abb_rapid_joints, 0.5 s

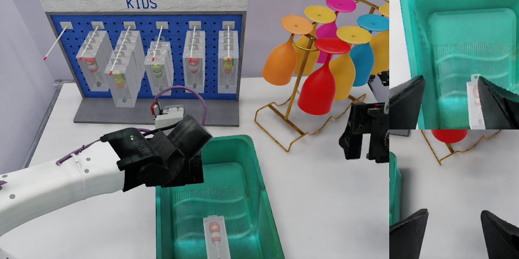R joints -4 49 61 -45 -8 -4, 257 -298 275, 84 8 -53, 9 -100 -1, 65. L joints -52 85 68 -43 -29 -49, 254 67 159, 65 -5 -76, 4 -99 10, 69. Camera -122 -4 751, 65 5 -76, 2 -100 -4
T_ROB_R: MoveAbsJ [-3.6,49.3,60.9,-44.8,-7.6,-3.6], vmax, fine, tool0;
T_ROB_R: g_MoveTo 65.5;
T_ROB_L: MoveAbsJ [-51.6,85.0,68.3,-43.0,-28.7,-48.9], vmax, fine, tool0;
T_ROB_L: g_MoveTo 68.7;

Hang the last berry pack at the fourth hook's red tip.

T_ROB_R: g_MoveTo 66.1;
T_ROB_L: MoveAbsJ [-59.5,100.8,88.0,-67.0,-18.4,-65.1], vmax, fine, tool0;
T_ROB_L: g_MoveTo 68.6;
